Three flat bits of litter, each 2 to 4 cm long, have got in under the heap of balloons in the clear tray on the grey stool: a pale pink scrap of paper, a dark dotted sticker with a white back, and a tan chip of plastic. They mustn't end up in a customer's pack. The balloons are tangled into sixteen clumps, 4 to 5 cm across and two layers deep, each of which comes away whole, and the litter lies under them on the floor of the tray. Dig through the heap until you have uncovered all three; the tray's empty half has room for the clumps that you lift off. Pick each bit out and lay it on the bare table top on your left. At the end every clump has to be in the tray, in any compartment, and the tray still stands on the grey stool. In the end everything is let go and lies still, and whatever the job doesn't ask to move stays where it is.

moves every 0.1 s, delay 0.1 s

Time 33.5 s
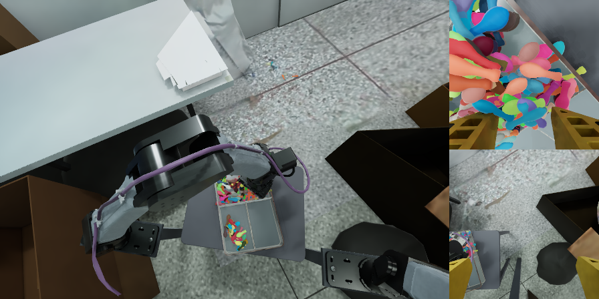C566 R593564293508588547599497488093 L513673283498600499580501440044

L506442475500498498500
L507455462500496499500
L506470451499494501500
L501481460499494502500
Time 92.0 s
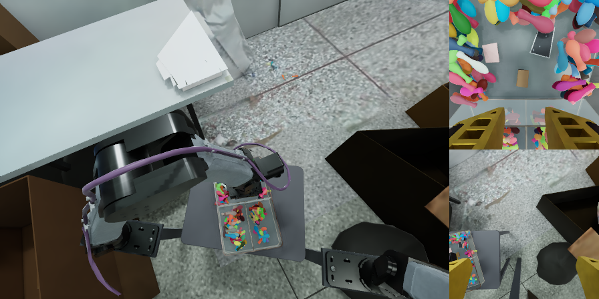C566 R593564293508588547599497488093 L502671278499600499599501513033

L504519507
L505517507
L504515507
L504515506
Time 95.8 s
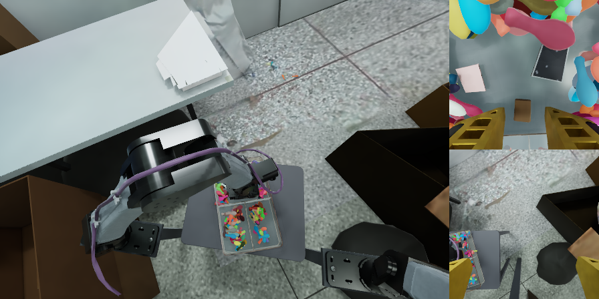C566 R593564293508588547599497488093 L503682280502600501600498508033

L497507498
L496507498
L496507498
L497506498
L498504499
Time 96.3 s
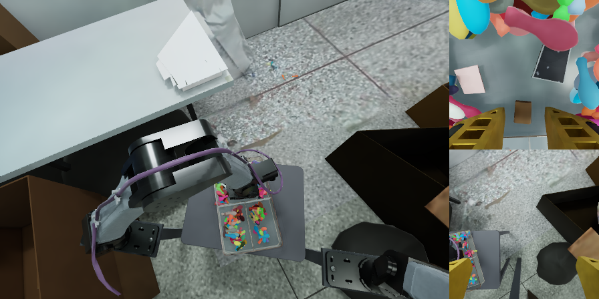C566 R593564293508588547599497488093 L502683280501600500600499508033

L498503499
L499503499
L499503499
L499503499
L499503499
L499503499
L499503499
L499503499
L499503499
L499503499
L499503499499500501494
L499504499499500501494
L500504499499500501488
L499504499499500500488
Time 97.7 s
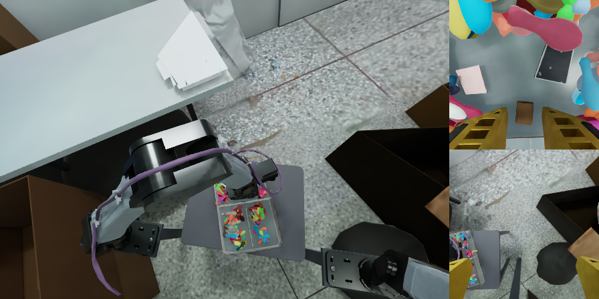C566 R593564293508588547599497488093 L502683280501600500600499508023

L499504499499500500488
L498504498499500500490
L497503498499500500491
L497503498499500500495
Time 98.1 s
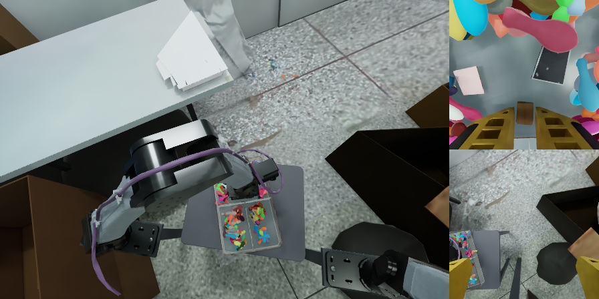C566 R593564293508588547599497488093 L503683280501600500600499508014

L497503498499500500495
L497503498499500500495
L497503498499500500504
L497503498
L497503498
L497503498
L497503498
L499499499
L500495500
L500482500
L500470500
L498450502
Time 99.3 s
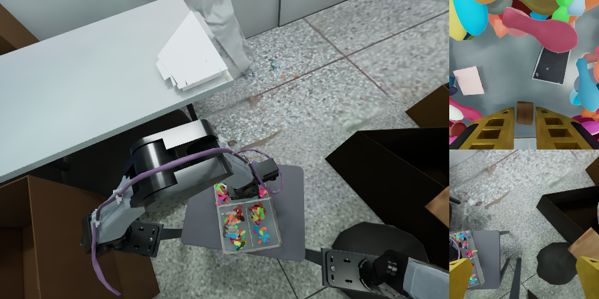C566 R593564293508588547599497488093 L502683280500600500600500508014

L496430504
L487419517
L474421527
L460441529
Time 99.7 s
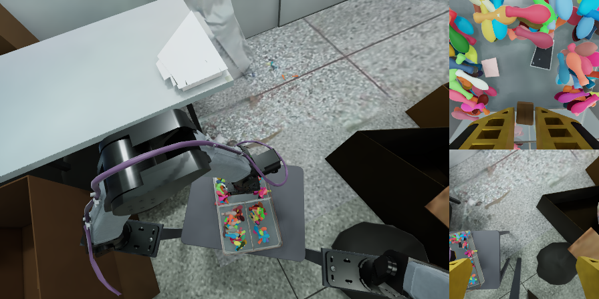C566 R593564293508588547599497488093 L501666285502600501600497509014

L456457525498502503500
L459465519498503503500
L472470511499504501500
L475467514500504499500
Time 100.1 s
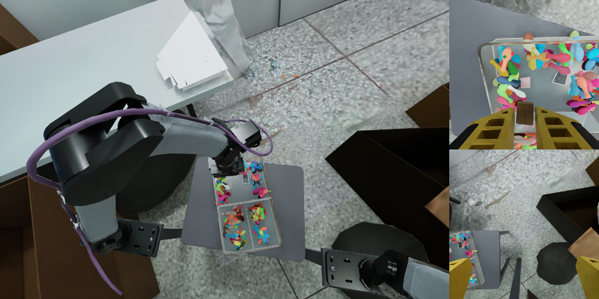C566 R593564293508588547599497488093 L488659294499600499599502512014

L474465518501504498500
L469462523501503498500
L475466517501503498500
L475466516500503499500
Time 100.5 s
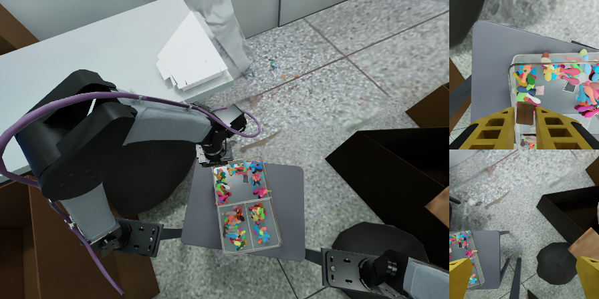C566 R593564293508588547599497488093 L480654302499600499599501512014

L474466516500504499500
L471463520501504499500
L478464520502503497500
L481461522503503496500
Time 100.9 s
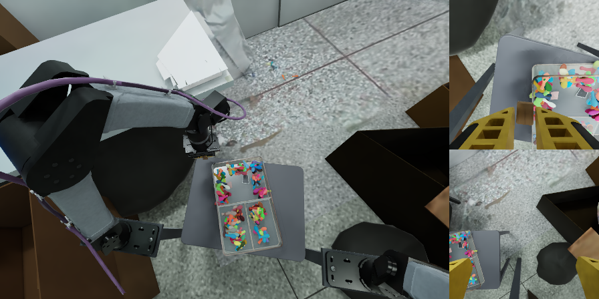C566 R593564293508588547599497488093 L470651307497600496599503512014

L481460524503504497500
L476457528503503497500
L481461522504503497500
L479461520504503497500
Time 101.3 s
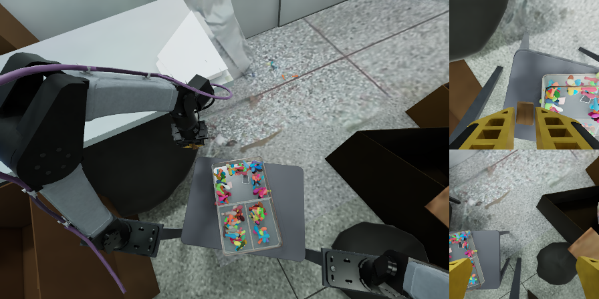C566 R593564293508588547599497488093 L462646315498600496599502512014

L478460521503504497500
L474458527504504497500
L479461523504503497500
L478464520503503498500
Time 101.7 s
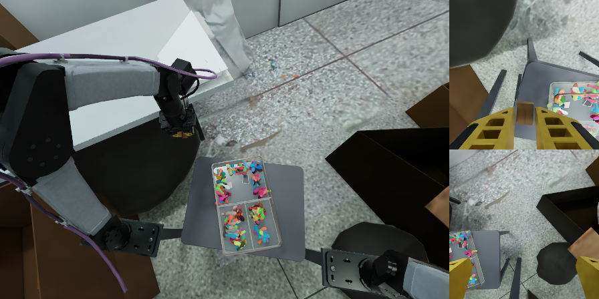C566 R593564293508588547599497488093 L454641323499600498599501512014

L477466519502504498500
L473465524502503498500
L476471519502502499500
L476477517
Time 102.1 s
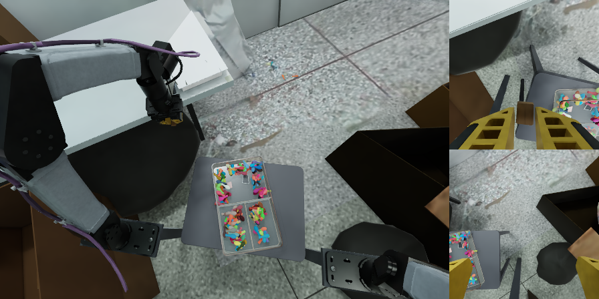C566 R593564293508588547599497488093 L446634332500600501599499512014

L475483516499504500500
L471483521499504500500
L474483517
L475483518
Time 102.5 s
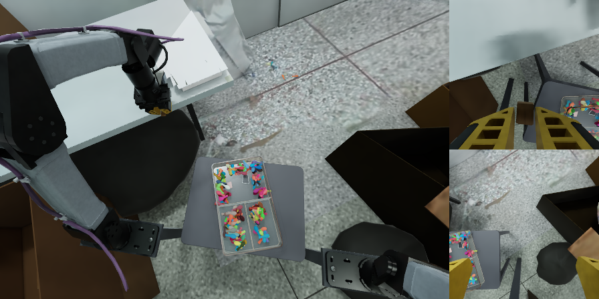C566 R593564293508588547599497488093 L437633339500600500599500511014

L475484518499503499500
L471485524499503499500
L475486517
L475486515
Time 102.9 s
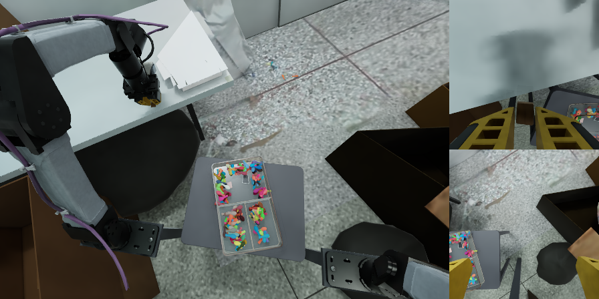C566 R593564293508588547599497488093 L427632347500600500599500511014

L476486516499503499500
L472486523
L477487517
L480493511
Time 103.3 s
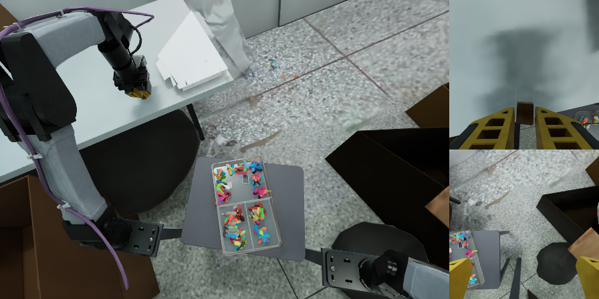C566 R593564293508588547599497488093 L419633355500600500599500510014

L486497507
L488499509
L488499508
L490494505
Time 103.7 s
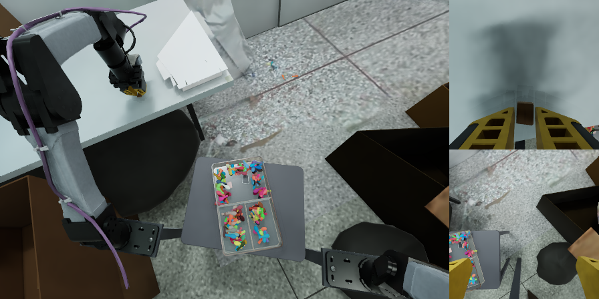C566 R593564293508588547599497488093 L414637358500600498600500509014

L495493503
L499493501
L501495500
L501497501
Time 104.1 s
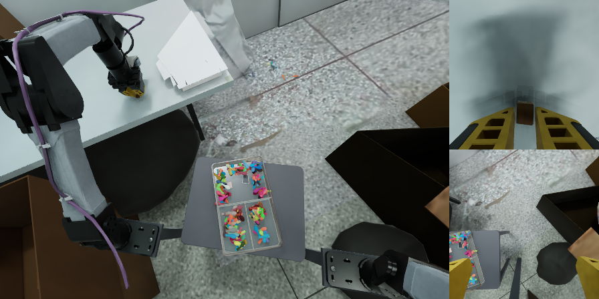C566 R593564293508588547599497488093 L412638359500600498600500509014

L501499501
L501502501
L501501501
hold
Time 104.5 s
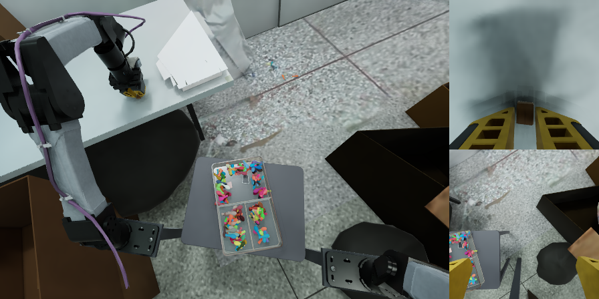C566 R593564293508588547599497488093 L412640359500600497600500508014

L501496501
L501495500
L501495500
L501494500
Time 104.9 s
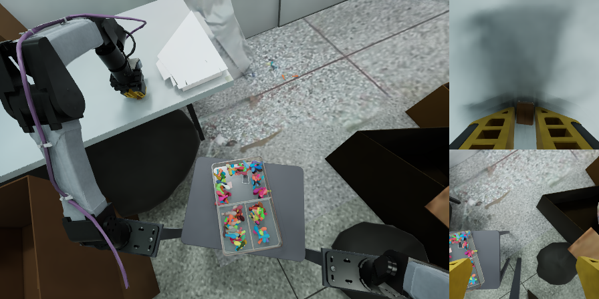C566 R593564293508588547599497488093 L412641359500600497600500508014

L501493501
L500493500
L500493500
L500494500
L500494500
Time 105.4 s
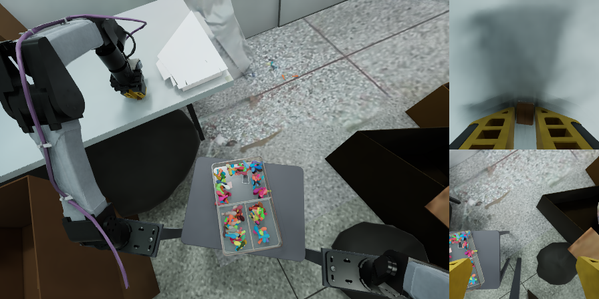C566 R593564293508588547599497488093 L412641359500600498600500508014

L500494500
L500494500
L500494500
L500494501501500500516
L500494501501500500516
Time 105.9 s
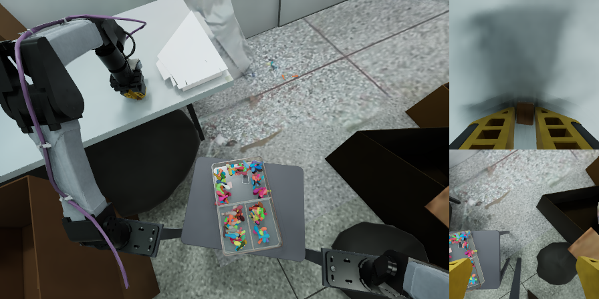C566 R593564293508588547599497488093 L412641359500600498600500508019

L501495501501500500510
L501496501
L501498500
hold
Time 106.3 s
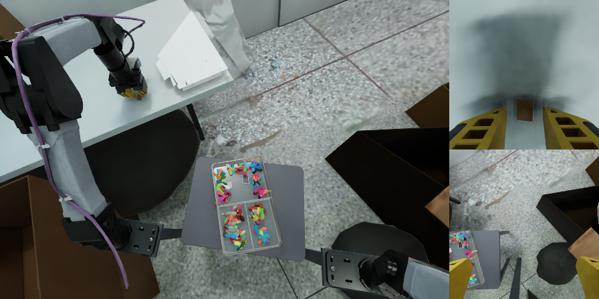C566 R593564293508588547599497488093 L412639359500600499600500508029

L503488498
L504476497
L516472490500505500500
L527471486501510500500
L531478484501513500500
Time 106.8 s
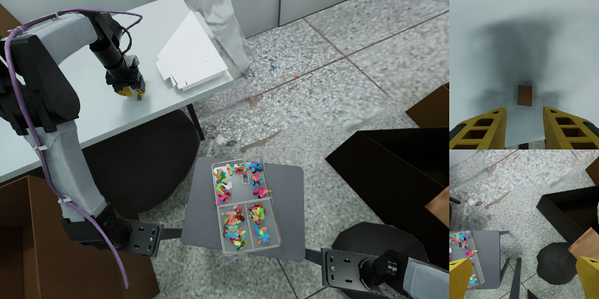C566 R593564293508588547599497488093 L413633357500600500600500507029

L539490477499516500500
L541501475497517500500
L541506474498517500500
L531504486500513500500
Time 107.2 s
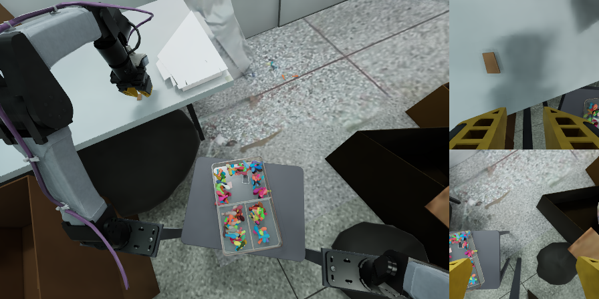C566 R593564293508588547599497488093 L425629348500600497600500490029

L532502489503513500500
L534501490504514500500
L539503483503516500500
L533502490503513500500
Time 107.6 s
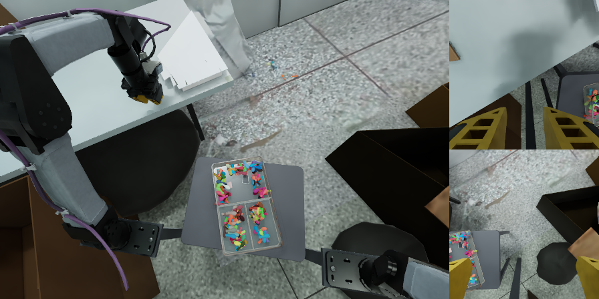C566 R593564293508588547599497488093 L435629341500600496597500477029

L532504491503513499500
L533506489503513499500
L538508483502515500500
L533506488503513499500
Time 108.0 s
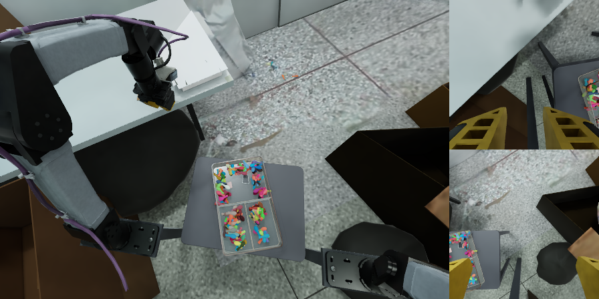C566 R593564293508588547599497488093 L445630335499600496594499465029

L534507489503514499517
L533510488503514499517
L538512484503516499509
L533510487502513499500
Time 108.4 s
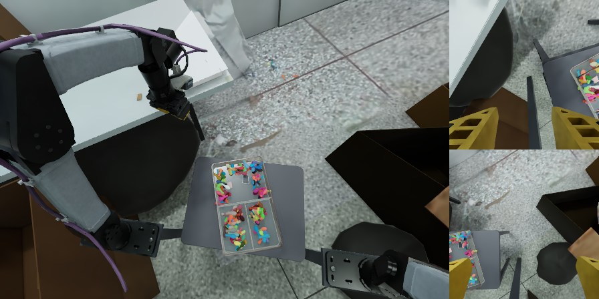C566 R593564293508588547599497488093 L454631329499600497587499452046

L533511488503513499500
L533513488503513499500
L537517484502515499500
L532514487502513499500
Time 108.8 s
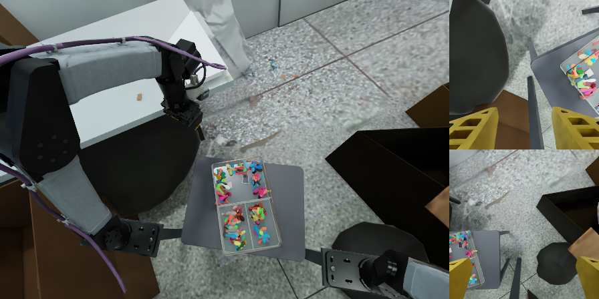C566 R593564293508588547599497488093 L464634323498600497580499440046

L533515488502513499500
L533518486502513499500
L537522482501515499500
L531521484501513500500
